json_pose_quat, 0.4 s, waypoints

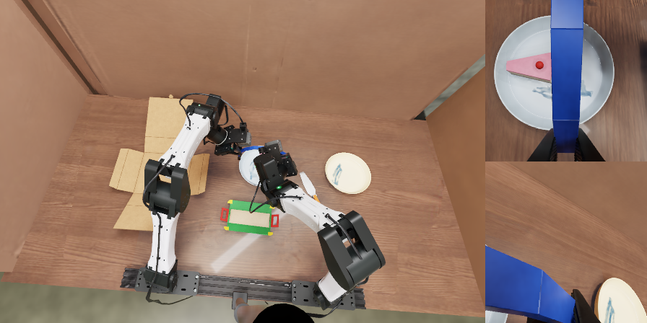R 434 -115 155, 84 -37 -40, -4 -77 63, 7. L 438 57 152, -4 -62 -78, -100 4 2, 12. Camera 17 28 932, 44 2 -90, 8 -100 2
{"right": {"position": [0.434, -0.115, 0.155], "rotation": [0.305, 0.824, 0.143, 0.456], "gripper": 0.007}, "left": {"position": [0.438, 0.057, 0.152], "rotation": [0.247, 0.655, -0.679, 0.222], "gripper": 0.012}}

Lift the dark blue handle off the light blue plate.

{"right": {"position": [0.433, -0.118, 0.167], "rotation": [0.311, 0.821, 0.145, 0.456], "gripper": 0.000}, "left": {"position": [0.442, 0.061, 0.157], "rotation": [0.237, 0.650, -0.685, 0.229], "gripper": 0.007}}
